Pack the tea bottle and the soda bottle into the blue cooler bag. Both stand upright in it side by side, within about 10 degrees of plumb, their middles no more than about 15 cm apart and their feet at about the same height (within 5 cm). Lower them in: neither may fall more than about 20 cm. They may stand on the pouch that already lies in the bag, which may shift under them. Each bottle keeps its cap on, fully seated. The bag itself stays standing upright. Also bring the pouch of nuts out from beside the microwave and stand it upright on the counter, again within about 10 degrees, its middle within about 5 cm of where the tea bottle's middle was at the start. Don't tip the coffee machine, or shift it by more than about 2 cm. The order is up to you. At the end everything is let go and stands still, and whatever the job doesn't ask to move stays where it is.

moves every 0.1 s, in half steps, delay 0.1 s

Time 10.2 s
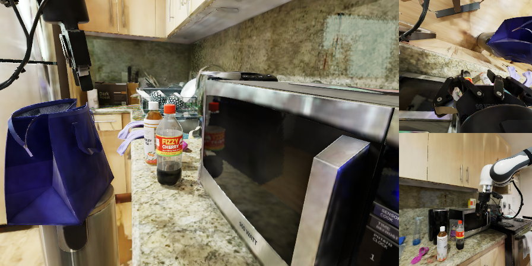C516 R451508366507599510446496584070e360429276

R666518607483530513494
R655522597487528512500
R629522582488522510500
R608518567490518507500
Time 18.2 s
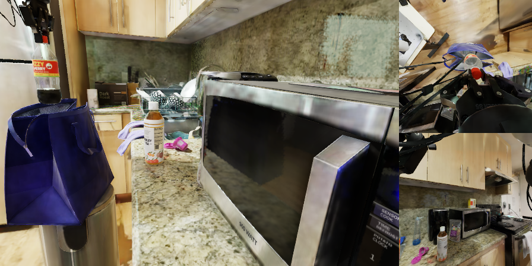C516 R373477442500600500496500600030e366451332

hold
R501504502
R501506502
hold
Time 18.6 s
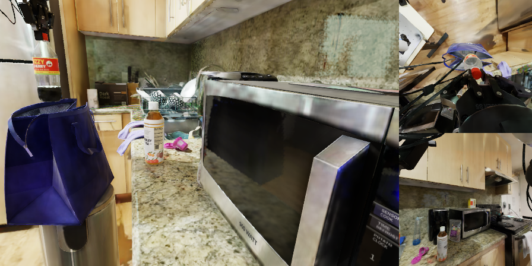C516 R373477442500600500496500600030e366451332

hold
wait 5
R498508501
R498520499499498498490
R496550499501498496490
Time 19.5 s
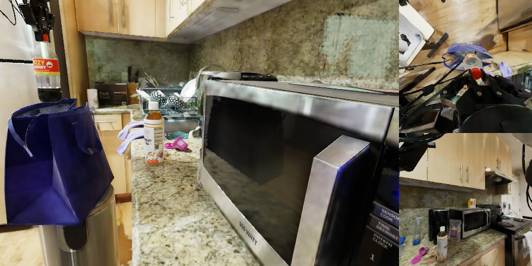C516 R373478442500600500496500600030e366451332

R493576498500498492490
R495606491498500492490
R501626481496500495490
R506640476
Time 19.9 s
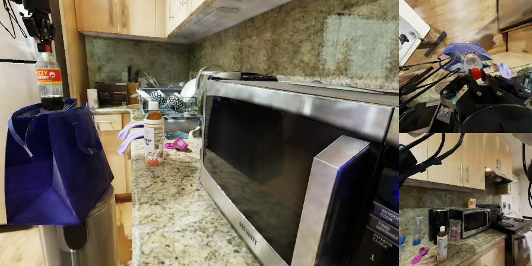C516 R371490446502600501494499600030e366449329

R510646470
R510646468
R507646467
R504638476
